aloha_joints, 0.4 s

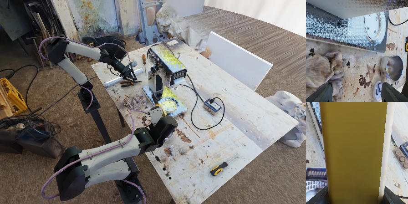R joints 0 49 31 -19 -35 -59, 267 -213 192, 65 57 -50, 76 -42 51, 41. L joints -3 72 37 -14 41 -36, 296 182 146, 45 -68 -58, 7 -62 78, 42. Camera -10 -547 841, 34 55 -76, 85 -53 0
[-0.059, 1.262, 0.641, -0.253, 0.717, -0.629, 0.47, 0.003, 0.861, 0.538, -0.336, -0.603, -1.037, 0.46]

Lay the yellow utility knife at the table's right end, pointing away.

[-0.066, 1.794, 1.250, -0.945, 0.092, 0.117, 0.47, -0.299, 1.148, 0.851, -0.945, -0.306, -0.750, 0.00]
